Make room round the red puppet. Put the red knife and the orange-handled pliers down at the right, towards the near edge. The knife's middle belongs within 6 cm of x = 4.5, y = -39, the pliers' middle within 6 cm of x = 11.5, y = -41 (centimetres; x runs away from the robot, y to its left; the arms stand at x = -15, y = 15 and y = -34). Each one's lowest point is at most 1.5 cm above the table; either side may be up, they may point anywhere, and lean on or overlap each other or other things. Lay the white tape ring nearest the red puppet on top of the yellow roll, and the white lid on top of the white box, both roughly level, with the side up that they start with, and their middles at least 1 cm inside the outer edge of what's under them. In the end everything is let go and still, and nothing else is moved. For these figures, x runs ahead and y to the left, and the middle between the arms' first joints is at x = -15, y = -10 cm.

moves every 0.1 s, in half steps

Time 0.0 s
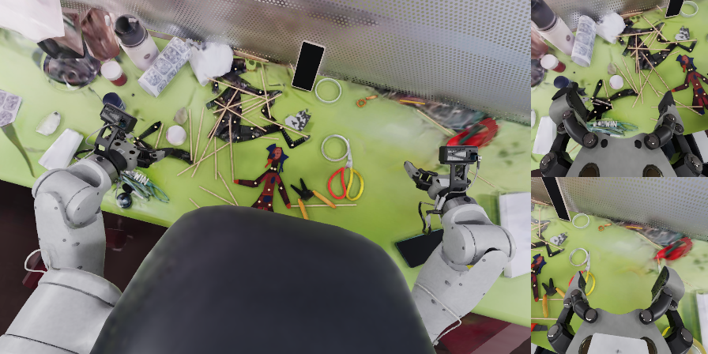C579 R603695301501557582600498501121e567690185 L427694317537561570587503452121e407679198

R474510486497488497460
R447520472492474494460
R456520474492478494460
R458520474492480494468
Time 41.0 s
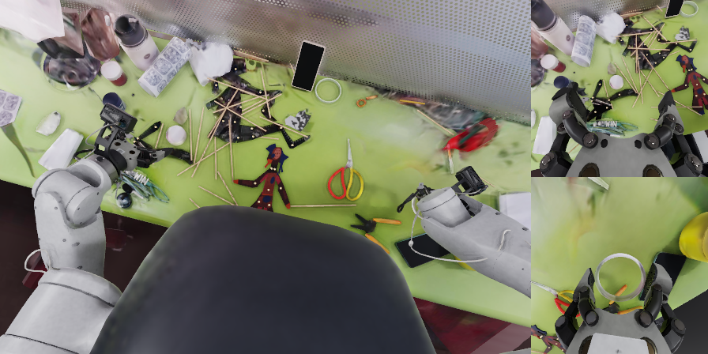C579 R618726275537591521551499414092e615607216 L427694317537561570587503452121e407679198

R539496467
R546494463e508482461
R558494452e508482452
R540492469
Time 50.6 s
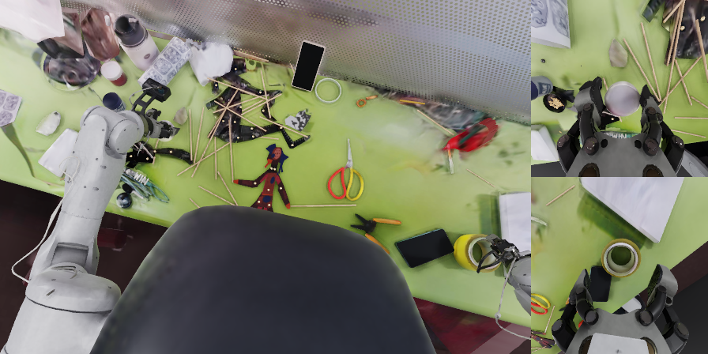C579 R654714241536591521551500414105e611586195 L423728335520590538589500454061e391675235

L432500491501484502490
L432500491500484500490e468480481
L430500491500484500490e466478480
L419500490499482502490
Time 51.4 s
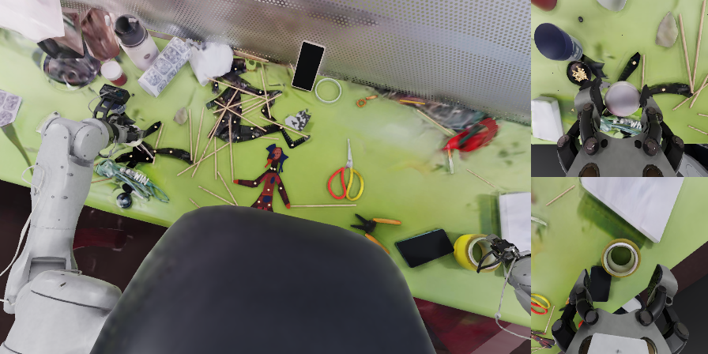C579 R654714241536591521551500414105e611586195 L399728332511590541596500472061e384671228

L451500494500488500490e480484489
L450500492500488500490e481484490
L435500490499486502490
L420502488498482501490
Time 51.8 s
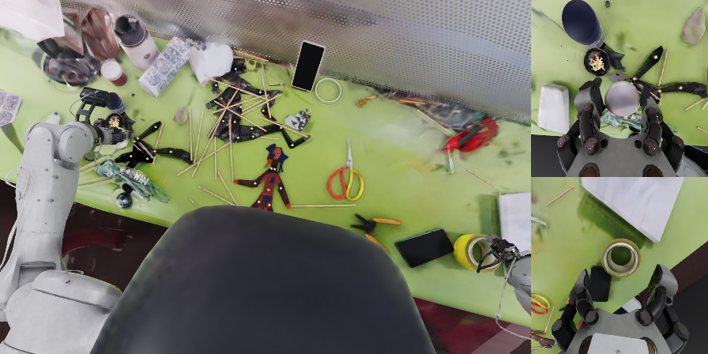C579 R654714241536591521551500414105e611586195 L387728330507591542598500482061e381668225

L451500494500488500490
L451500494500488500490
L438500491500486500490
L421500490500482500490
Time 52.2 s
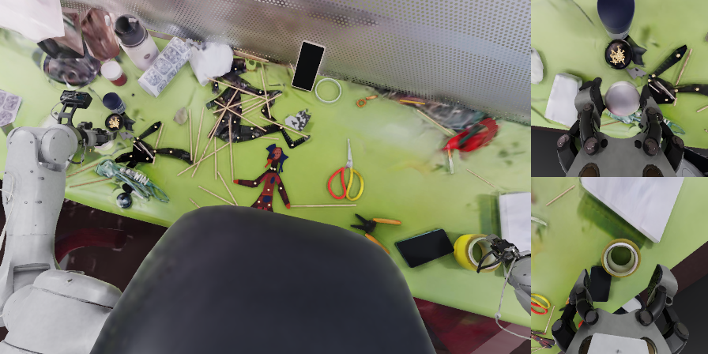C579 R654714241536591521551500414105e611586195 L376728329504591542600500491061e380667224

L450500492500488500490
L451498494501488502490
L438498491500486500490
L421498490500482500490
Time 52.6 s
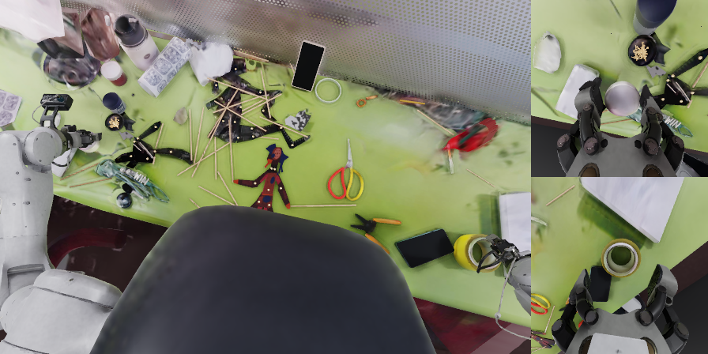C579 R654714241536591521551500414105e611586195 L365728327500591542600500501061e379666223

L450500492500488500490
L453500494500488500490
L438502491500486500490
L421500490501482502490
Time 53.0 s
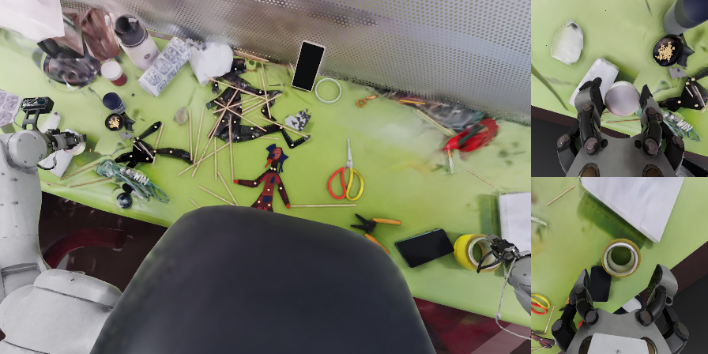C579 R654714241536591521551500414105e611586195 L355728325496591542600500508061e378665224

L453498496500488500490
L458502496500490500490
L451508496500488500490
L447510493500488500490
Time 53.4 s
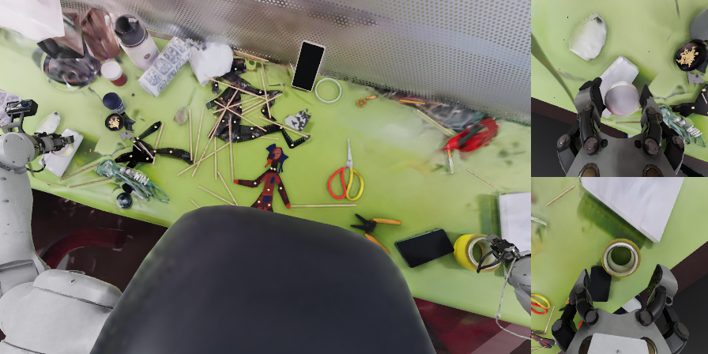C579 R654714241536591521551500414105e611586195 L345729324492591541599501517061e377664225

L457506495502490499490
L470502497502492499490
L481510499
L486514502
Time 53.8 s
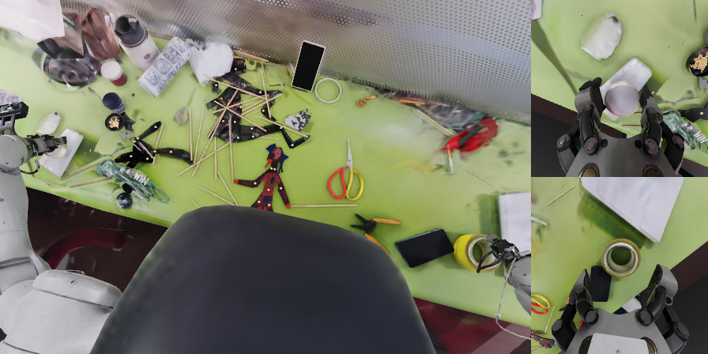C579 R654714241536591521551500414105e611586195 L338731323491590542598500522061e377664226

L489516499
L494514500
L494512500499498502490
L496510499
